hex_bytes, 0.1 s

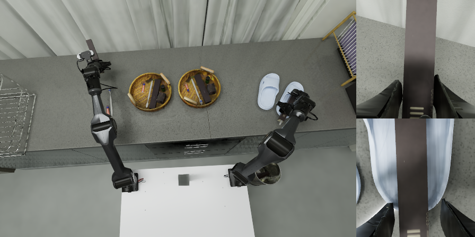R 540 971 366, 14 97 19, 81 0 -58, 43. L -474 887 637, -25 65 72, 94 -1 34, 27. Camera 1017, -3 94 33, 100 3 0

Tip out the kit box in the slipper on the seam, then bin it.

8067FF819800800800902800800800800800800BF6
